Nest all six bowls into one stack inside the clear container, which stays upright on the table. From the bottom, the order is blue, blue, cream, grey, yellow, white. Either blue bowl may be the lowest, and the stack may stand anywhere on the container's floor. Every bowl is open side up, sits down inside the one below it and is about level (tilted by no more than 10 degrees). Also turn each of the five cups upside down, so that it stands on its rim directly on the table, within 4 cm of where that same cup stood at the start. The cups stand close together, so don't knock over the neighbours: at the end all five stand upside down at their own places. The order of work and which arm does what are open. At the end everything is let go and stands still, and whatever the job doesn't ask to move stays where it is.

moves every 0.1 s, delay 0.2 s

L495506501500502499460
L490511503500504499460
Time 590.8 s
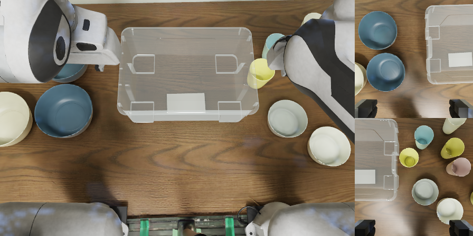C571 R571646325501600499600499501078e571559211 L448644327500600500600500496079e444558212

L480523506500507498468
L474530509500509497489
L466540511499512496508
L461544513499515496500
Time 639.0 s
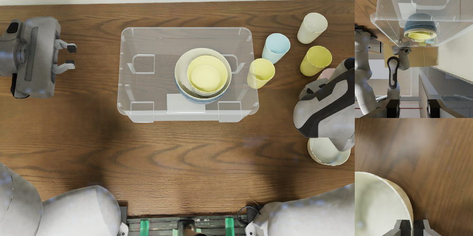C571 R607715312509597478464524590003e581563282 L441655342600500502498500600029e426562279

hold
R499490499500498500498
R498480499500496500498
R495461498500492500498
R492451498500488500498
R481441501500484500498
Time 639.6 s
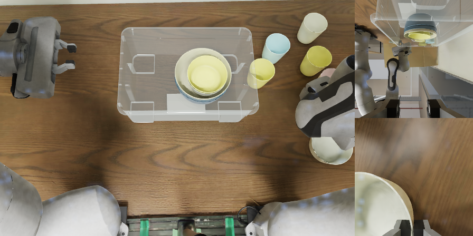C571 R607710313510597479460523589003e580560274 L441655342600500502498500600029e426562279

R472439505500481500498
R456446512500480500498
R448456517499480500498
R440471522499481500498
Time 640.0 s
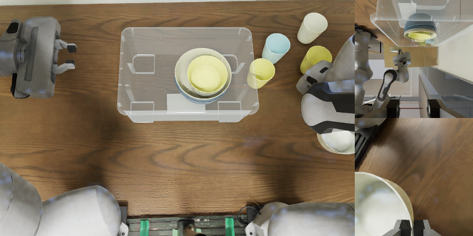C571 R600689314514597482442523578003e578553246 L441655342600500502498500600029e426562279

R439478526499482500498
R438488527500483500498
R438494527500484500498
R438499528500485500498
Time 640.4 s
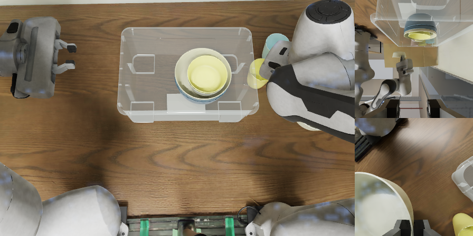C571 R573674324519597488419523555003e576553237 L441655342600500502498500600029e426562279

R438500529499485500498
R439500529499485500498
R439500529500485500498
R440501528500485500498
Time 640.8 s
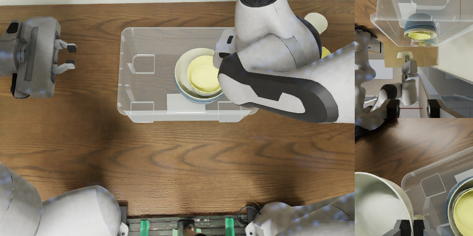C571 R547673335522597492409523534003e570553249 L441655342600500502498500600029e426562279

R441502527500485500498
R447504524499487499498
R454504522500488499498
R469506516500490499498
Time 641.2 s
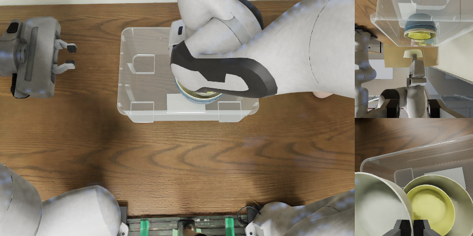C571 R522674346523597498403523512003e560555263 L441655342600500502498500600029e426562279

R480509510500493500498
R493506504500497500498
R497501502
hold
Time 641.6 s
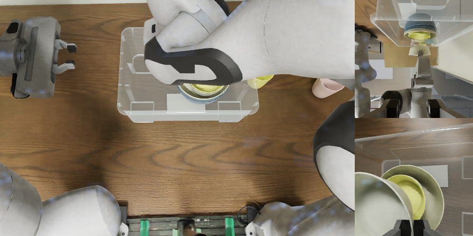C571 R510677352523597500403523500003e554559271 L441655342600500502498500600029e426562279

hold
hold
hold
R500508500
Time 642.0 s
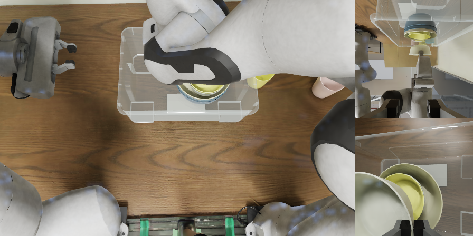C571 R510677352523597500403523499003e553559271 L441655342600500502498500600029e426562279

R500517500
R500530500
R500536501
R500531501
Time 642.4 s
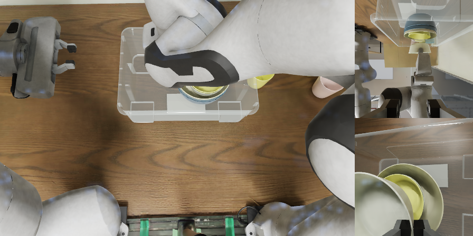C571 R510681351523597500403523500003e552560273 L441655342600500502498500600029e426562279

R499524502
R500516502
R500514502
R500508502
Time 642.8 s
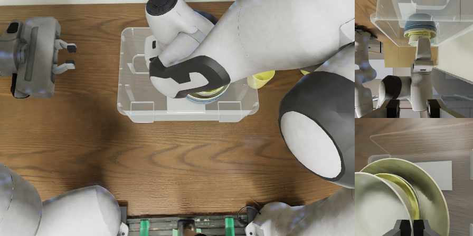C571 R510693351523597500403523499003e549564279 L441655342600500502498500600029e426562279

R499502502
hold
hold
hold
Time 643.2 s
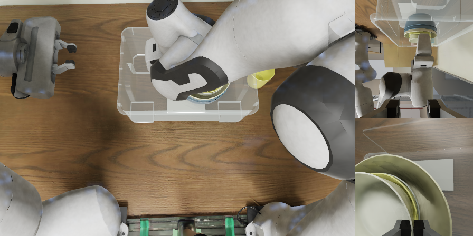C571 R510696352523597500403523500003e548565281 L441655342600500502498500600029e426562279

hold
R500500500500500500514 L500500500500500500540
R500500500500500500511 L500500500500500500540
R498489500500500500510 L508500500500500500535
R495478500 L516501500500500500513
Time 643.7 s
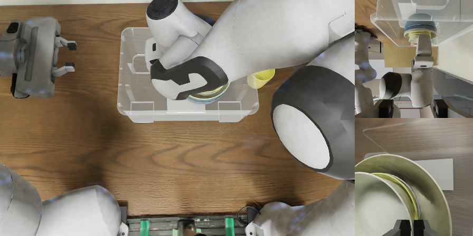C571 R510696352523597500403523500010e548565281 L441655342600500502498500600054e426562278

R499473499499505501500 L534501500
R506478497497510502500 L544502499
R523487497495518505500 L558502498
R534489496494525507500 L565503499
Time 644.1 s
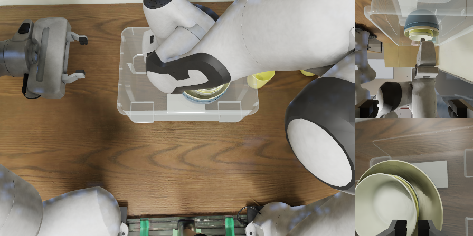C571 R509687352523597499403523505011e551562277 L450655341600499501499500600076e429561277

R546491495495531510500 L570503499
R549493495495534511500 L570503500
R552497494497534512500 L568503500
R552498495498535513500 L568503500
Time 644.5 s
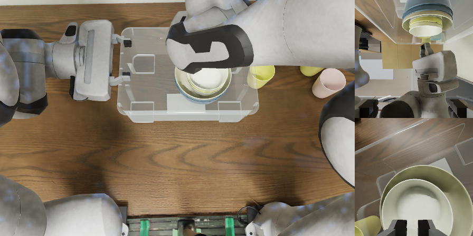C571 R525683350508598485410514542011e558559273 L477657340600499501499500600076e437558274

R552499495501535513500 L569504499
R552499496502535513500 L568503499
R552504496504534512500 L565503500
R552508496505534512500 L562504501
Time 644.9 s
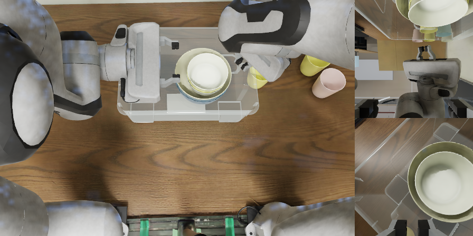C571 R548682349482597485443502582011e566556267 L506658339600499501499500600076e446558274

R542520497505529509500 L549504502
R533528498505524507500 L538503502
R515530501504515504500 L521501502
R507527501503507502500 L514500501
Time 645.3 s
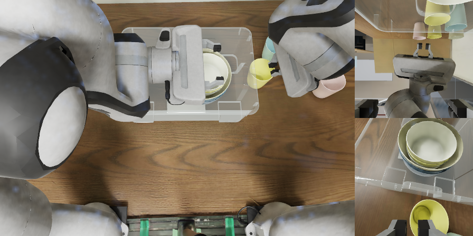C571 R568686347465593504487491599011e571555265 L530659339600500502498500600076e453559276

R499512502 L505501501
R500503502 L502501501
R501498501
hold
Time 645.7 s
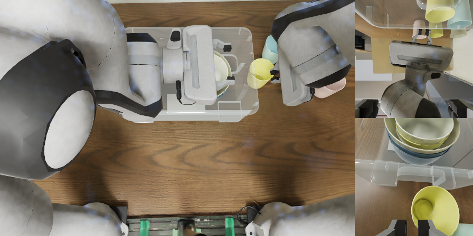C571 R570695347463592510497488599011e570558273 L535659339600500502498500600076e454560277

hold
hold
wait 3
R497507500500500500519
R493515500500500500519
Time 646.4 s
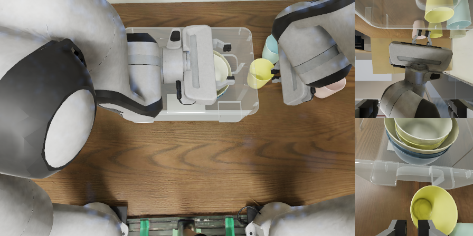C571 R571695348463592511498488599011e570558273 L535659339600500502498500600076e454560277

R490523502500500499509
R490525504
R491520504
R493516502
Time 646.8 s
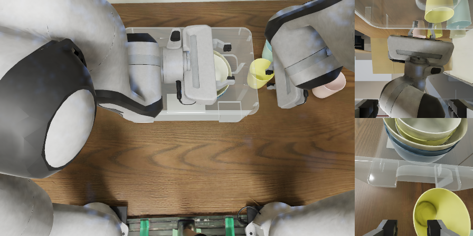C571 R568700347463592510497488599031e569560277 L535659339600500502498500600076e454560277

R497508502
R499503502
hold
hold
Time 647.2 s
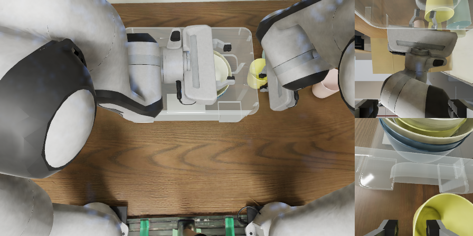C571 R565706348463592510497488599029e567563284 L535659339600500502498500600076e454560277

hold
R501500500500500500471
R501500500500500500471
R501500500500500500486
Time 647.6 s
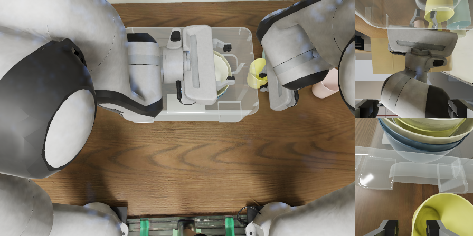C571 R565706348463592510497488599022e568563284 L535659339600500502498500600076e454560277

hold
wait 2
R505491499
R511482498
R515471495
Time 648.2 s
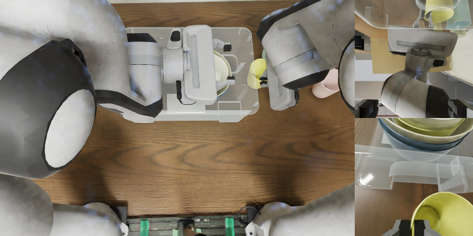C571 R566706348463592510498488599004e568563284 L535659339600500502498500600076e454560277

R515468493
R515465489 L508500500
R515461486 L517500501
R518451481 L532500501
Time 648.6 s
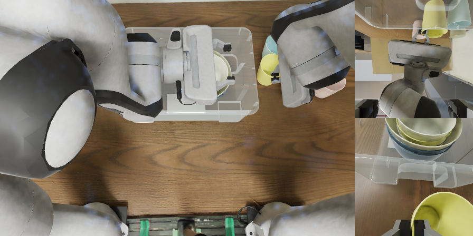C571 R572695346463592511497487599004e571558271 L535659339600500502498500600076e455560278

R521444478 L539500502
R522441477 L548500502
R521443477 L553501503
R517454481 L548501503
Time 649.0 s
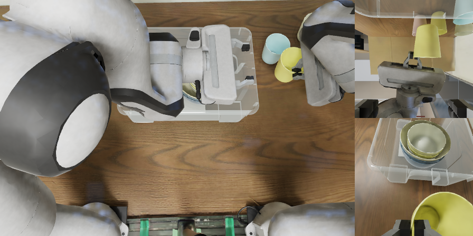C571 R580674339463592511498487599004e575553247 L548659339600499502498500600076e459562280

R514461484 L539501503
R509476490 L523500503
R506483494 L516499502
R503494498 L507500501
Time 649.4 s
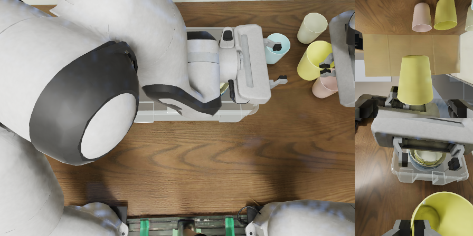C571 R586656332463592511497487599004e574554226 L567660340600500502498500600076e465566285

R501498499
hold
hold
hold
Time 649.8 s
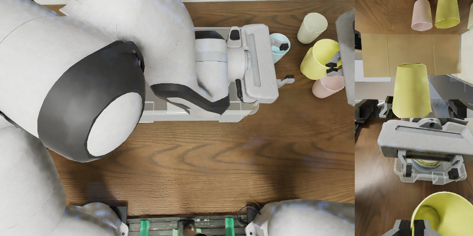C571 R587653331463592510497488599004e573555222 L570660340600500502498500600076e466567286

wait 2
L512499499
L525499499
L538500499
L541502501
L533501502
L527501503
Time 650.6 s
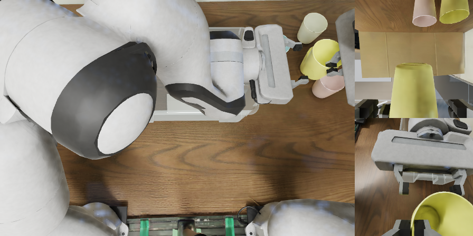C571 R587653331463592510497488599004e573555222 L580659339600499502498500600076e470570287

L514501502
L505501502
L500500501
hold
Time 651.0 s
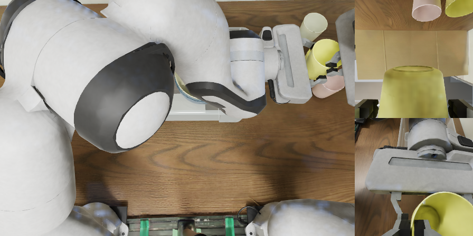C571 R587653331463592510497488599004e573555222 L589659339600500502498500600076e474573290

hold
hold
hold
L500500500499500501495
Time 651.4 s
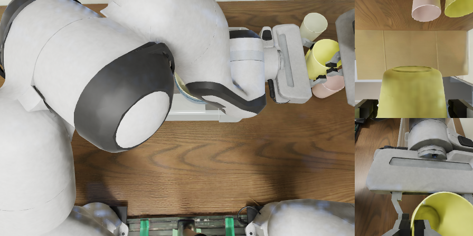C571 R587653331463592510497488599004e573555222 L589659340600500502498500600076e474573290

L499500500499500501495
L500500500500500500493
L500500501500500500493
L500500500500500500495
L500500501500500500493
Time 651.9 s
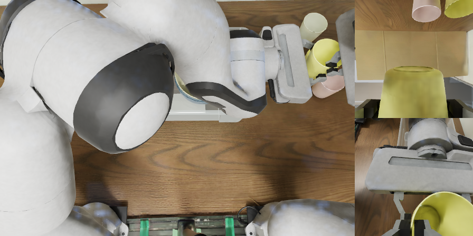C571 R587653331463592511498488599004e573555222 L589659340600500502498500600069e474573290

L500501501500500500506
R500500500500500501540 L500500501
R500500500500500501540 L500500501
R506488499500500500540 L500500500
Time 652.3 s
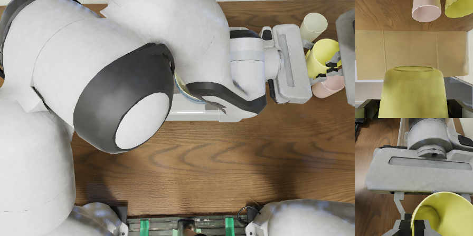C571 R587653331463592511498488599007e573555222 L589659339600500502498500600068e474573290

R511477499500500499540
R510470502498501494529 L500500499488500500500
R506473507496501489517 L500500500477500499500
R496483517494501480500 L499500500463500499500
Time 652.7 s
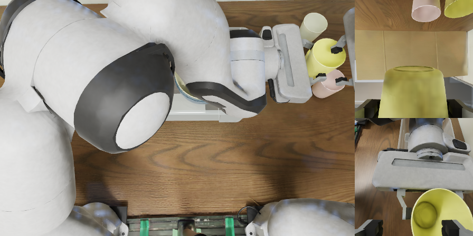C571 R590647331465593510498488599069e572555220 L589659340600500502498504600068e474573290

R493489522492502476500 L500500500452500498500
R493495520494502479500 L500499500449500499500
R496497515496501486500 L500499500449501499500
R502498506498501494500 L500499500449501499500
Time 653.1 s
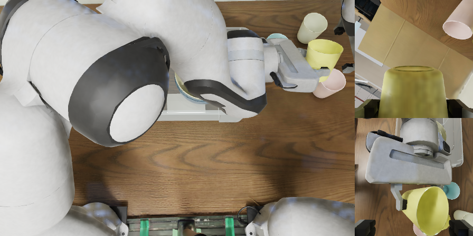C571 R589640336488599504497496600077e569555222 L589660340600500503498552586068e472574291

R501499502 L500499501450500498500
L500499500449500498500
L500499499449501499500
L500499500449501499500
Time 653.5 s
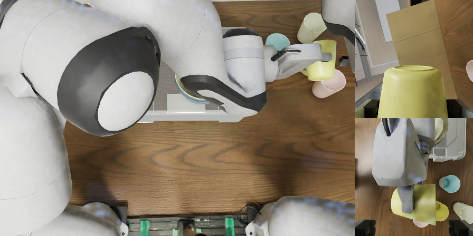C571 R588640339500600499498501600077e567554226 L589660340600500503499597525068e470575294

L500499501449501499500
L500499500449500498500
L500500500449500499500
L500499500449500499500
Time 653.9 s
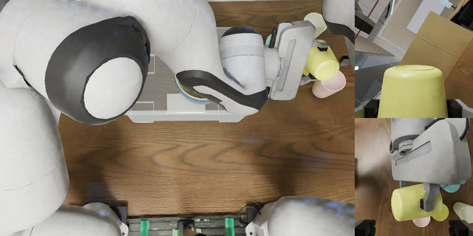C571 R588640339500600500498500600077e567554226 L589660339600500503502580440068e467576297

L500499500449501498500
R500508500 L500499500460501498500
R500516500 L499500500472501499500
R500526500 L500499500486500500500
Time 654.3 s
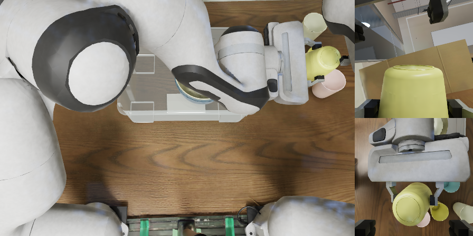C571 R588640339500600500498500600077e567554226 L589659339600500503503524403068e464578300

R500528500 L501498499497500501500
R500523500
R500517500
R500508500
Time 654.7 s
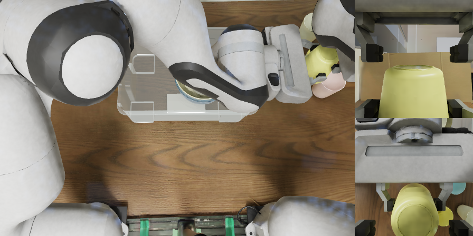C571 R588649339500600499498501600077e568553230 L589659339600500503503499400068e462579302

R500502500 Le497502503
Le497502503
hold
hold
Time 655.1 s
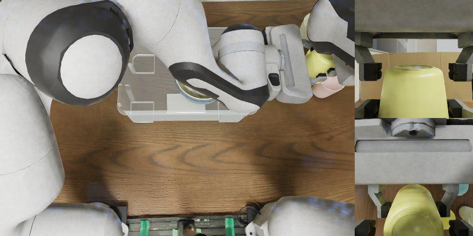C571 R588653340500600499498501600077e568553232 L589659339600501503503500400068e462579302

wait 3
R498500500500500499495
R496501501500500500495
R496501501500500500493
R499500501500500500493
